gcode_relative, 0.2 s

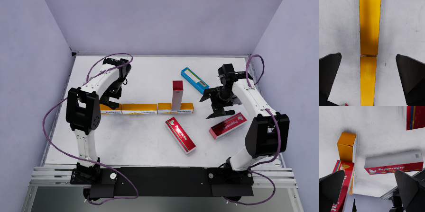R 291 -221 144, 7 13 -99, -97 -20 -10, 91. L 355 246 119, -1 49 -87, 100 0 -1, 91. Camera -160 6 960, 49 1 -87, 0 -100 -1

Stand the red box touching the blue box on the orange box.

T1 G91 G1 X-17.7 Y-30.0 Z-6.1 A-10.2 B-1.4 C3.0 S91.0
T2 G91 G1 X0.0 Y0.0 Z0.0 A0.0 B0.0 C0.0 S91.2
